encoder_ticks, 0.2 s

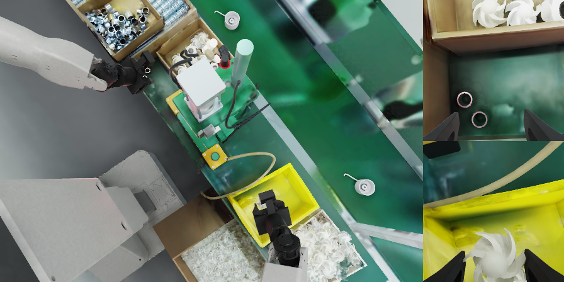R joints -51 -73 80 110 -36 -30 35, 475 -254 130, 16 47 -87, 95 -30 1, 51. L joints 15 78 -59 -123 95 16 -46, 406 332 77, 51 2 -86, -2 -100 -4, 57. Camera 397 -85 1117, 6 9 -99, 82 -58 -1
1470,1221,2956,3296,1642,1712,2442,51,2219,2935,1376,648,3124,2234,1521,57

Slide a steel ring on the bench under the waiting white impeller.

1470,1221,2956,3296,1642,1712,2442,9,2219,2934,1375,655,3123,2232,1529,58
